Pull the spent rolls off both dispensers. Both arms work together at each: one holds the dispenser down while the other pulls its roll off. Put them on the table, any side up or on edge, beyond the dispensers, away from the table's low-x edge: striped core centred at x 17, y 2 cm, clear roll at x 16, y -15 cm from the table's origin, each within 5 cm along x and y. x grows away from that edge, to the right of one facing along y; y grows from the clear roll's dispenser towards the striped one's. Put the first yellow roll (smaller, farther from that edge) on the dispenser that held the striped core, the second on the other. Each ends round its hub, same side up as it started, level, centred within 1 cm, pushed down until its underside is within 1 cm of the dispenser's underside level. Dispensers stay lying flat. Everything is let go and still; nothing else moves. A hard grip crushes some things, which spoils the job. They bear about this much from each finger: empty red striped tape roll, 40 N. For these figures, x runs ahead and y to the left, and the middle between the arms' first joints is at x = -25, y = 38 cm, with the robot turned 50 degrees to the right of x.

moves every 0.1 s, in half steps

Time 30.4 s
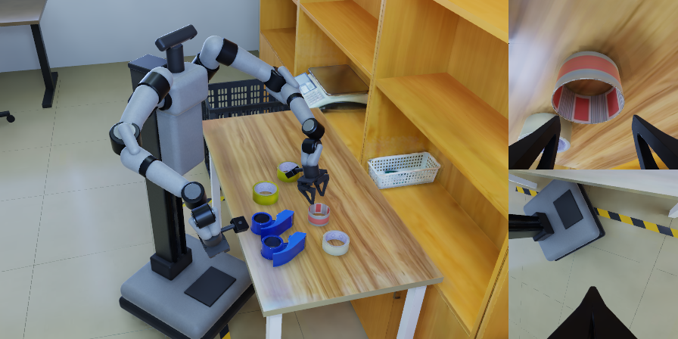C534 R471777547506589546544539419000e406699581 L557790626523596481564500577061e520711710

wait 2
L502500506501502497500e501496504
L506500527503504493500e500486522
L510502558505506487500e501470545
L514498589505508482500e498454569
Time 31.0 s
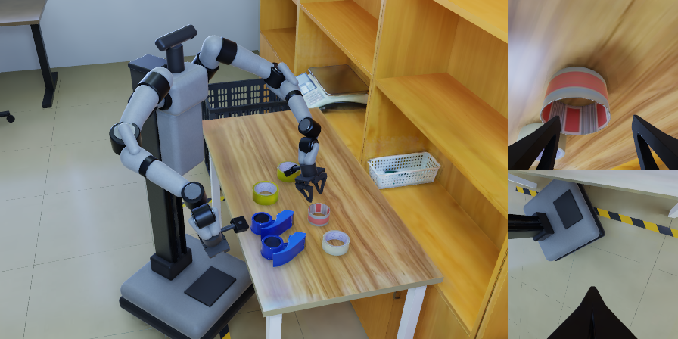C534 R471777547506589546544539419000e406699581 L556792632525595483566496575061e520709714

L505498615506510484500e492442588
L488500636505510487500e479432598
L466500643502508492500e467428602
L445496641499504498500e456428602
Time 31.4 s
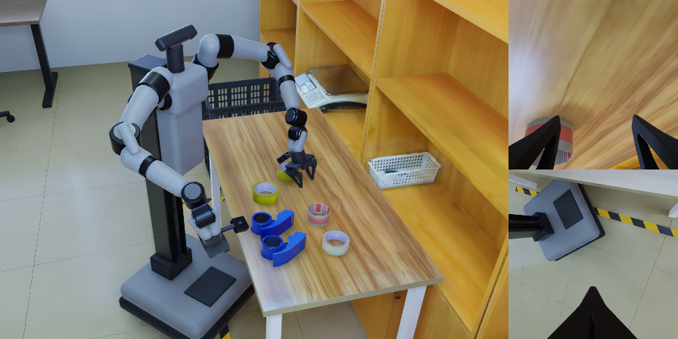C534 R471777547506589546544539419000e406699581 L548795661530594483571489569061e515695735

L431488626495502503500e446432595
L422482603492498506500e442438582
L424478578490496507500e444450567
L440478547490496507500e451462550
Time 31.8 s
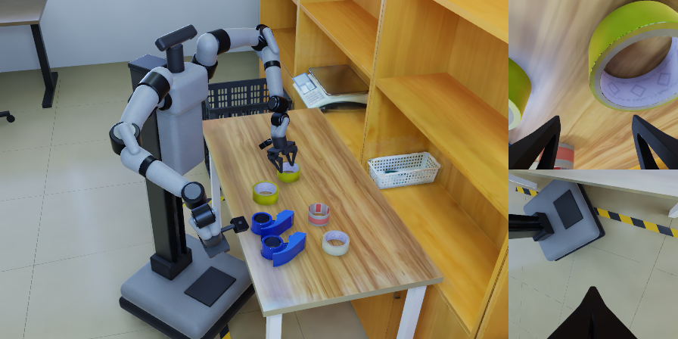C534 R471777547506589546544539419000e406699581 L530793681524595479570497571061e505684750

L468482524492498503500e470478530
L493488507e486490512
L501492497
L501496494
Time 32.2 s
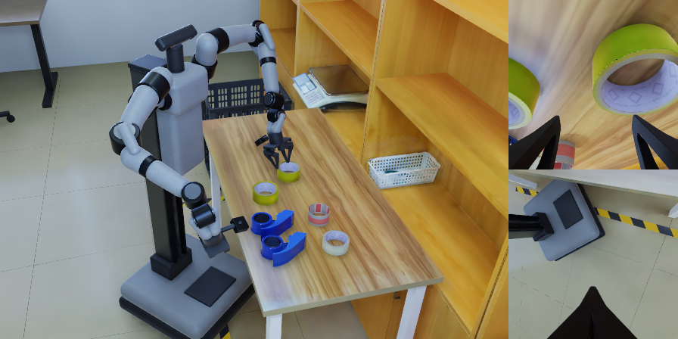C534 R471777547506589546544539419000e406699581 L528791683524594477570499572061e502682753

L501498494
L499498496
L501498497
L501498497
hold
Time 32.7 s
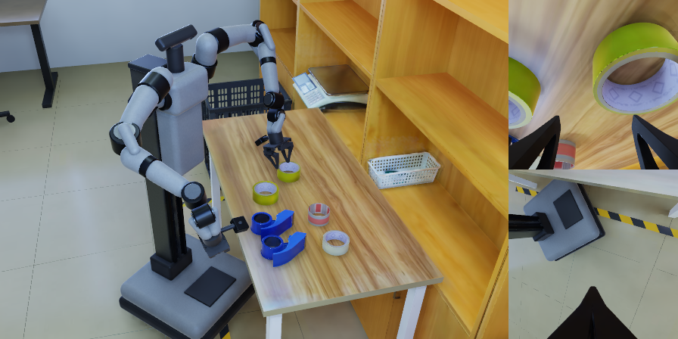C534 R471777547506589546544539419000e406699581 L528791683524594477570499571061e502682753

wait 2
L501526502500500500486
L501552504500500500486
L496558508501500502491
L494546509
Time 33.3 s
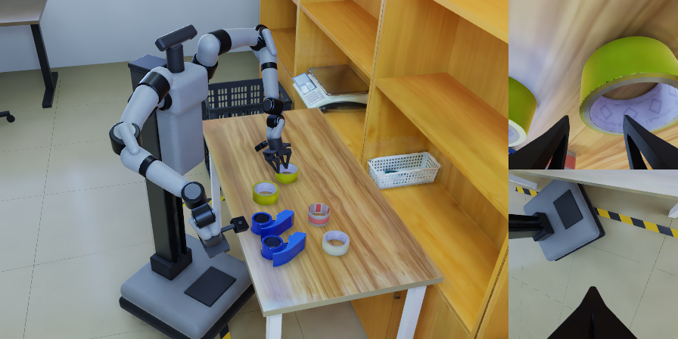C534 R471777547506589546544539419000e406699581 L527798683525594476570500571045e504686752

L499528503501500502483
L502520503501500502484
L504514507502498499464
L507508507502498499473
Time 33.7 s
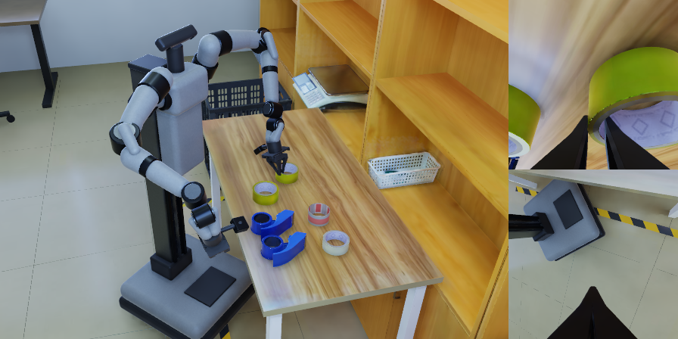C534 R471777547506589546544539419000e406699581 L526801682523594475571502571013e506688751

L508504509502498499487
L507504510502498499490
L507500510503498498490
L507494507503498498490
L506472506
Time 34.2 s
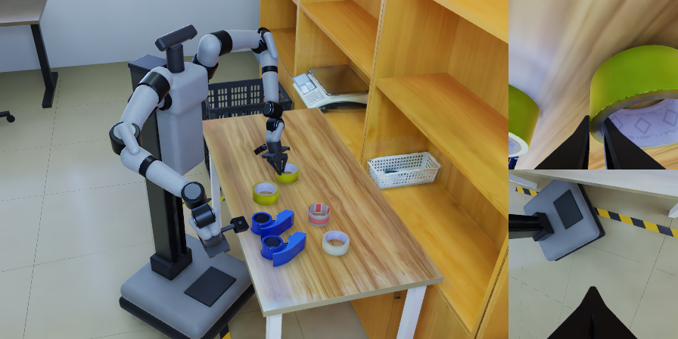C534 R471777547506589546544539419000e406699581 L527800682524594475571501571011e505687751

L506452506
L503428498
L498414489
L492406467
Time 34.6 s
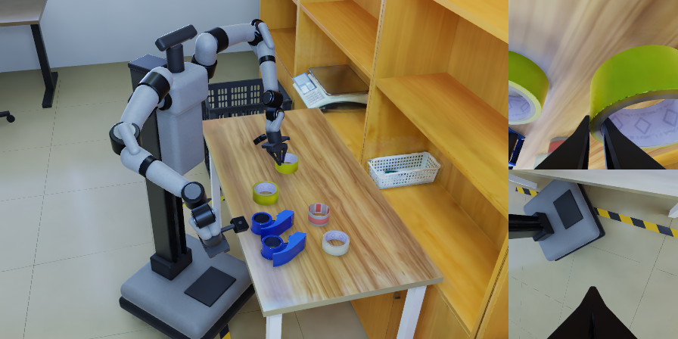C534 R471777547506589546544539419000e406699581 L526787681524594476570500571011e501680754

L493404450
L481410436
L475412427
L480448453
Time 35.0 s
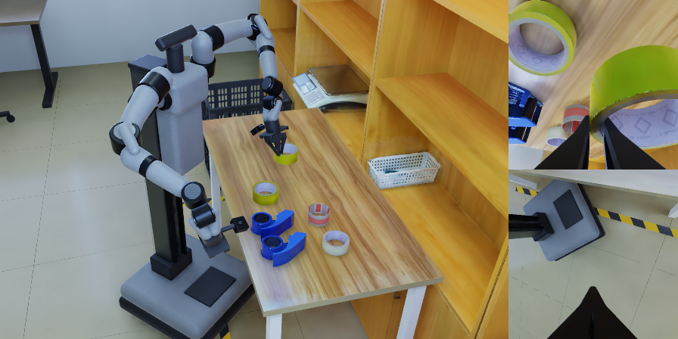C534 R471777547506589546544539419000e406699581 L524769668525594476569500572011e499675753

L490482482
L496504505
L497504507
L496502505
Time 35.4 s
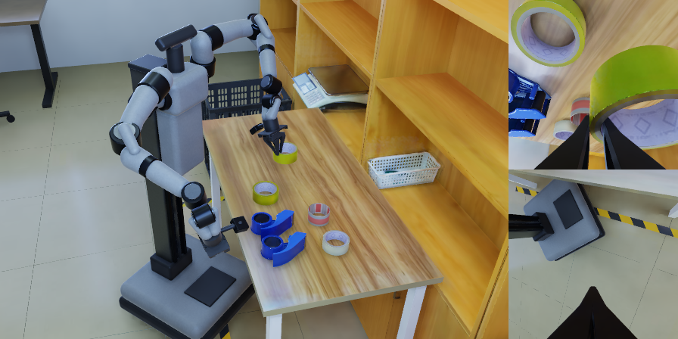C534 R471777547506589546544539419000e406699581 L523768667525593475570500571011e500675752

L496502505
L501502504
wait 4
L501502497e502502496
L503506486e513504487
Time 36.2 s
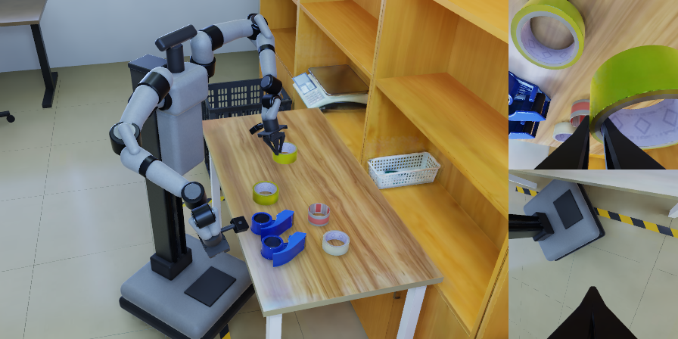C534 R471777547506589546544539419000e406699581 L523768667525594476570500571011e500675752

L506514469503502498490e526510468
L510520450506502494490e540514449
L507524432504502492490e546518433
L504526420504502492490e547522420
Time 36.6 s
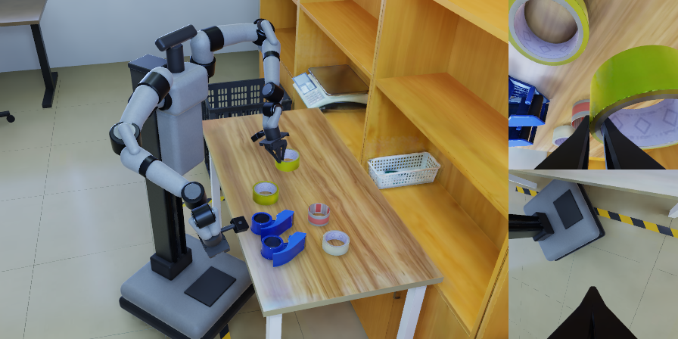C534 R471777547506589546544539419000e406699581 L525773658528594480570494571011e507678741

L499528409506502491490e546524407
L491528397507504488490e541526393
L478526389507504488490e533528384
L467524387507504488490e521528377
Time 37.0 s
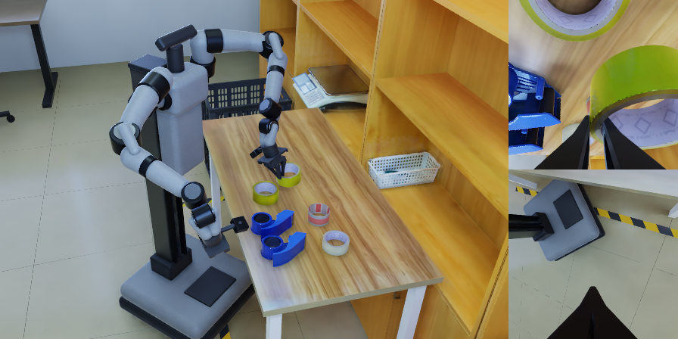C534 R471777547506589546544539419000e406699581 L524778640536592486570484570011e514683721

L457522387505504487490e509526373
L447518389505502487490e495524375
L438512394505502487490e484522380
L435504399503502486490e477520390
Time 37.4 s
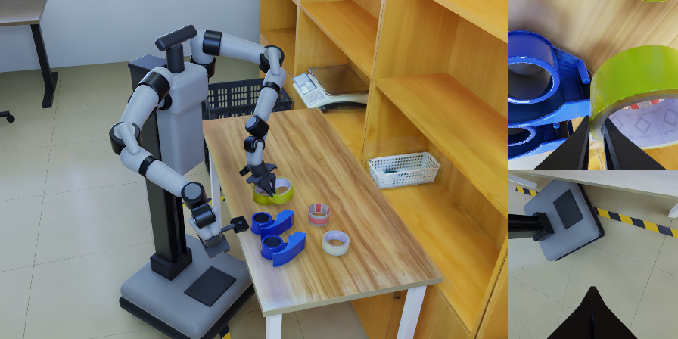C534 R471777547506589546544539419000e406699581 L515782619545589490568473569011e514687697

L432502413502502489490e470516402
L435500428503502491490e467512416
L445498443502500492490e470508434
L458498459500500493490e475506452
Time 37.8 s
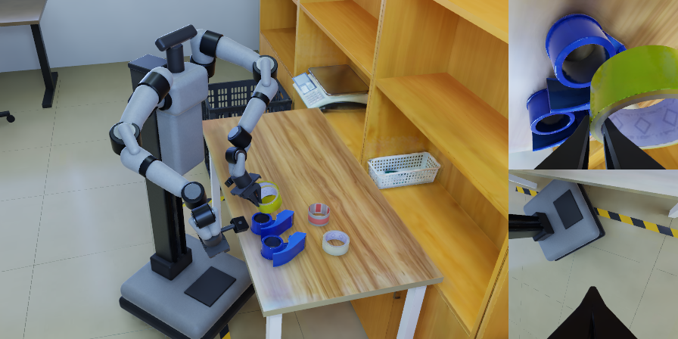C534 R471777547506589546544539419000e406699581 L504782606550586492566468568011e509689682

L474498476e484504472
L489498488e492502488
L501500494
L504498495
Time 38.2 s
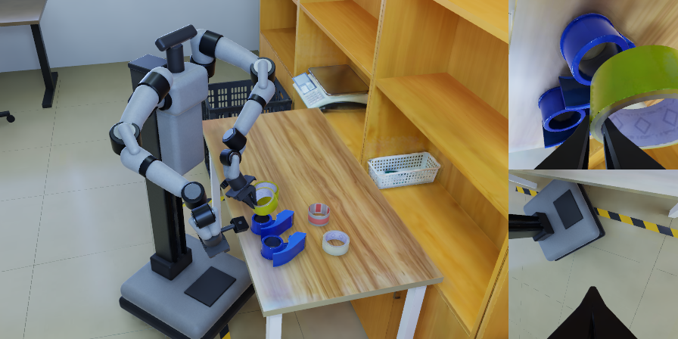C534 R471777547506589546544539419000e406699581 L501782604551586492567467567011e507690679

L502498496
L502498496
L502498496
hold
hold
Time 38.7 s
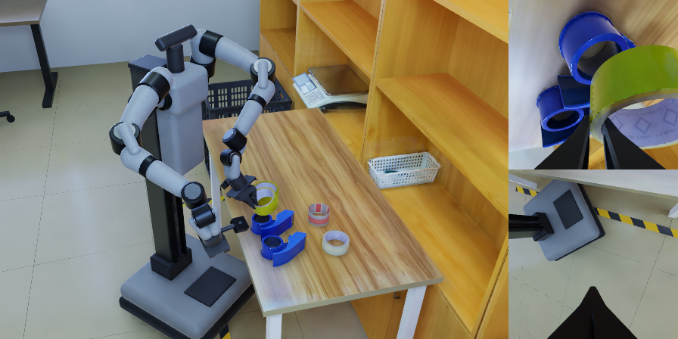C534 R471777547506589546544539419000e406699581 L501782604551585492566467567011e507690679

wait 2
L488508489
L477518480
L464522471
L461522471
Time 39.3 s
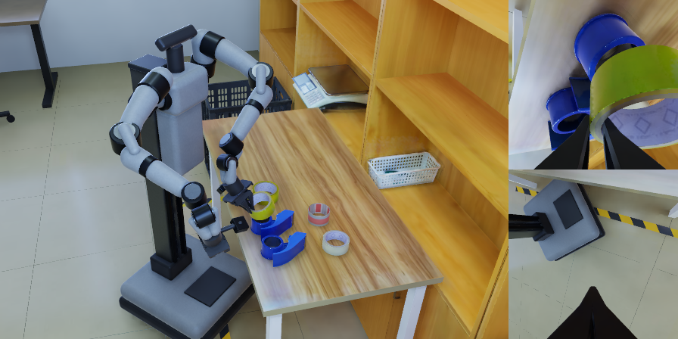C534 R471777547506589546544539419000e406699581 L498785600551586493565467568011e505694675

L474528479
L481536489
L492534498
L496526498
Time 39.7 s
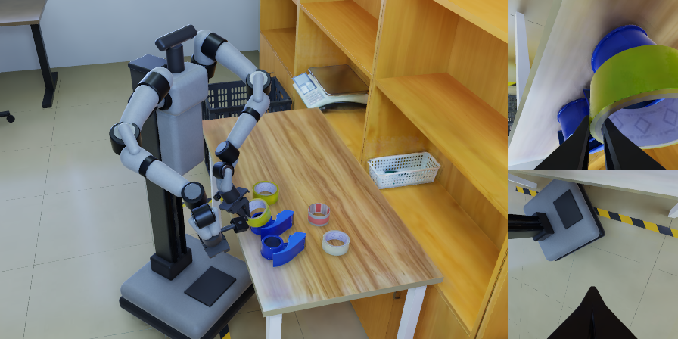C534 R471777547506589546544539419000e406699581 L495791599552585493565466568011e503698672

L502516499
L506510501
L508506504
L512502507497502502490
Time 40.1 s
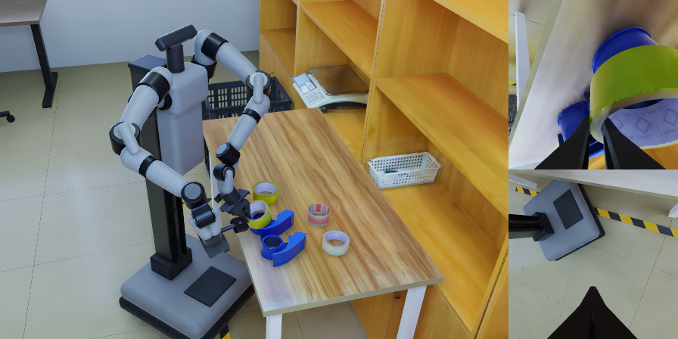C534 R471777547506589546544539419000e406699581 L496793599551586493565467568011e503699673

L513502508492502510490
L516502509491500516490
L513500505488500518490
L511498505487502521490
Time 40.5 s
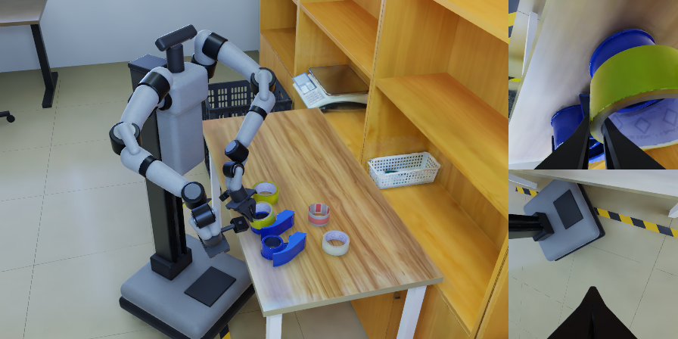C534 R471777547506589546544539419000e406699581 L499794601542590487568479571011e507699678

L508500509487502521490
L512498507487502521490
L502502503489502519490
L494506499491502518490
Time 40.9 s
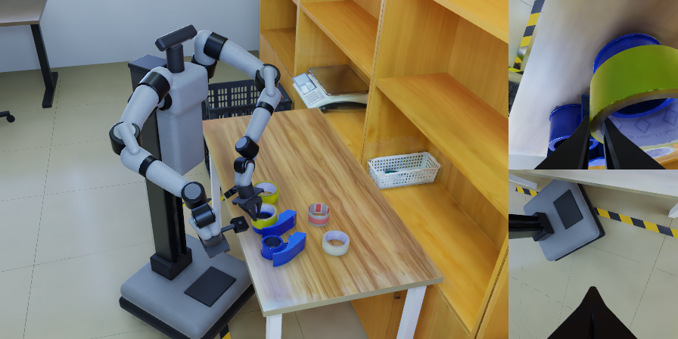C534 R471777547506589546544539419000e406699581 L502794602530593480569494572011e511698684

L482512495493504514490
L478514493496504508490
L487510495
L492508498
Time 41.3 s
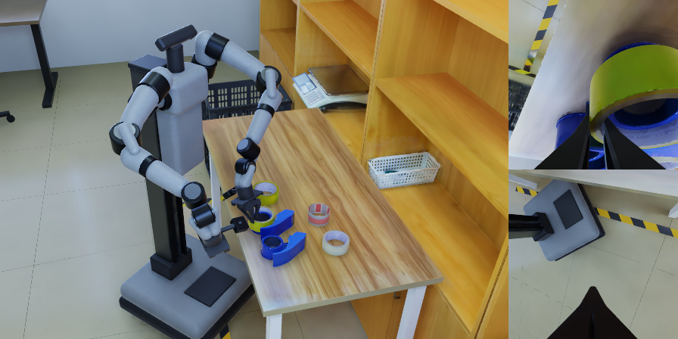C534 R471777547506589546544539419000e406699581 L500796602525594477570499572011e512701685

L496502498498502501520
L495500496498502501520
L497494499498502501540
L501490504498502501540
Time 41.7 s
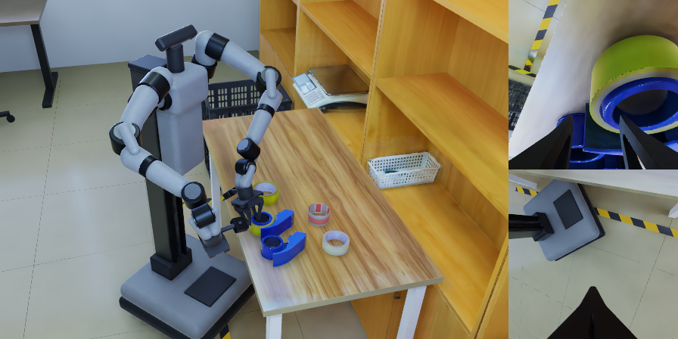C534 R471777547506589546544539419000e406699581 L500796602525594477570499572048e512700686

L509484513498502501540
L518478519498502501524
L524484525500502500510
L525494529
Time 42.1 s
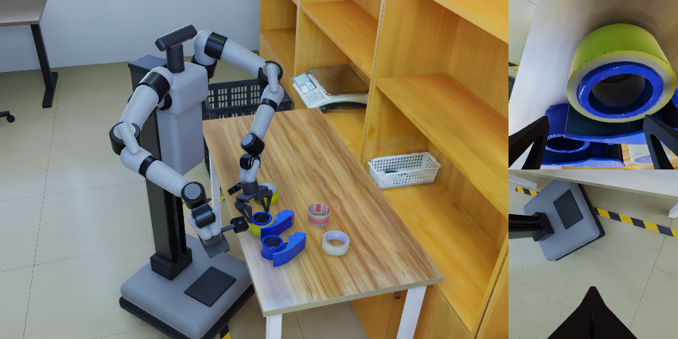C534 R471777547506589546544539419000e406699581 L505793605526594476569499572080e513697689

L518506527
L513516523
L502520513
L496520505
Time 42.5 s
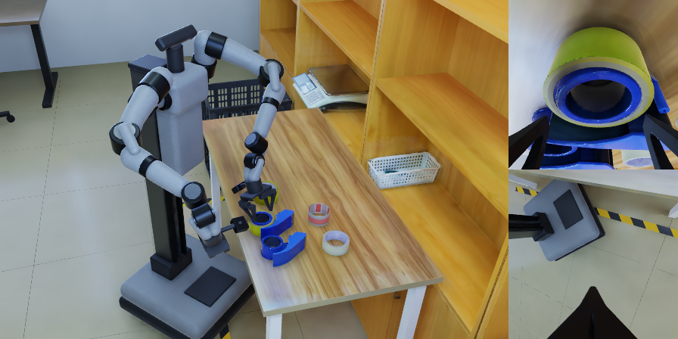C534 R471777547506589546544539419000e406699581 L508795609526594476569499572080e514697692

L492520503
L497516502
L492492498
L492470498
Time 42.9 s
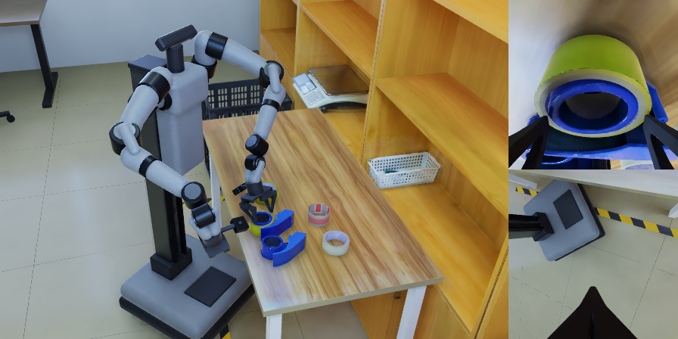C534 R471777547506589546544539419000e406699581 L508797609526594477569499572080e514697692

L496436498
L497412499
L504406524500502500475
L503416551500502500475
